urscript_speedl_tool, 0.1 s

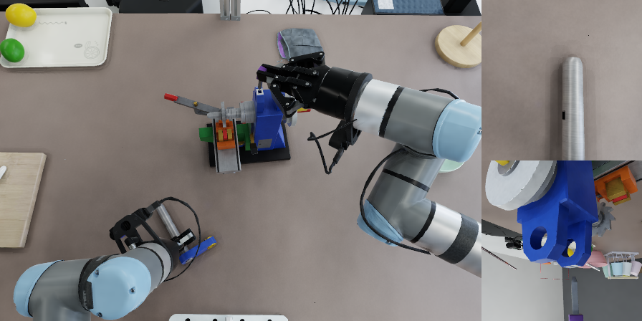R 51 460 331, -79 34 50, -54 -2 -84, 13. L -136 752 66, 10 95 30, 81 -25 53, 36. Camera 774, 1 94 34, 100 -1 0

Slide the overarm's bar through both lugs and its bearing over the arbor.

speedl(in_tool([0.000, 0.000, 0.000, 0.00, 0.00, 0.00]), a=5) # right
rq_move(254) # right
speedl(in_tool([0.000, 0.000, 0.000, 0.00, 0.00, 0.00]), a=5) # left
rq_move(151) # left
